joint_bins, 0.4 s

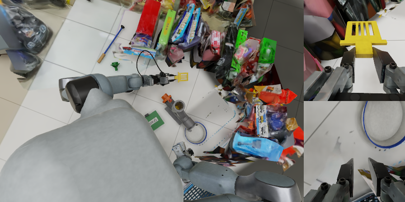R joints 23 69 -138 123 81 -19 53, 231 -212 139, 32 -3 -95, 94 -8 32, 23. L joints 90 -62 -21 -90 7 -12 0, 419 237 154, 89 -27 -37, -42 -81 -41, 24. Camera 109 29 1191, 8 14 -99, 86 -51 0

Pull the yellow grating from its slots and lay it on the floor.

128 128 128 128 128 128 128 59 100 107 134 172 102 115 145 0
